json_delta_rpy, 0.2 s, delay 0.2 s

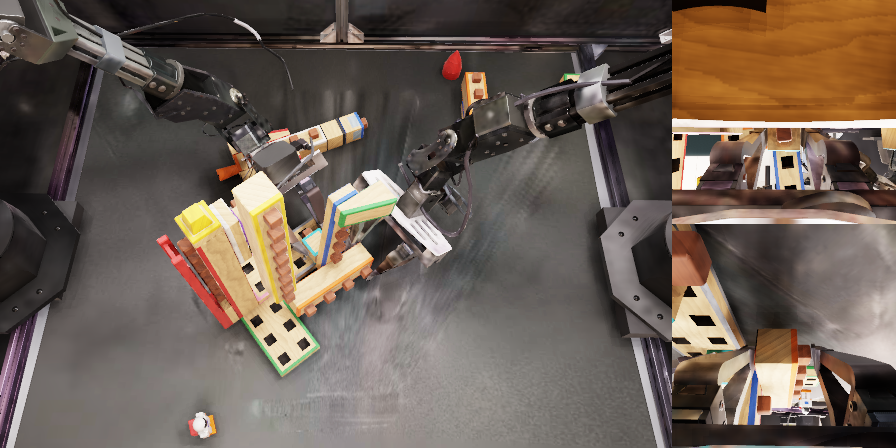R 5 -32 29, -38 49 -79, -78 -62 -1, 43. L 33 35 31, -68 -54 -50, 62 -78 0, 31. Camera -254 2 729, 41 0 -91, 1 -100 0

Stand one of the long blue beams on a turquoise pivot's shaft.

{"right": {"position": {"x": 0.8, "y": 0.5, "z": 1.2}, "rotation": {"roll": -1.6, "pitch": -1.3, "yaw": 0.1}, "grip": 0.00}, "left": {"grip": 0.00}}
